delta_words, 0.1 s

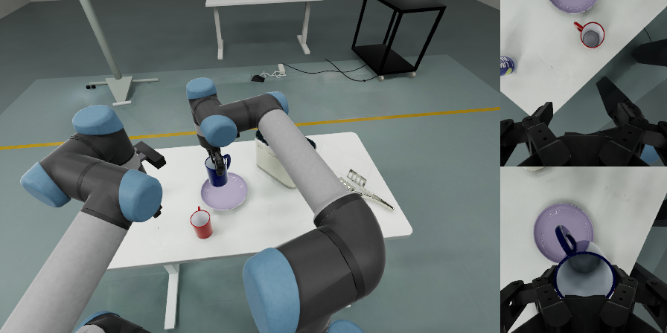R -135 624 584, 0 100 0, 40 0 -92, 68. L -301 571 390, 0 100 0, 77 0 -63, 85. Camera 880, -2 74 68, 100 3 0

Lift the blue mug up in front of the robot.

R left 25 up 10 away 1 cw 5 close 40 L right 0
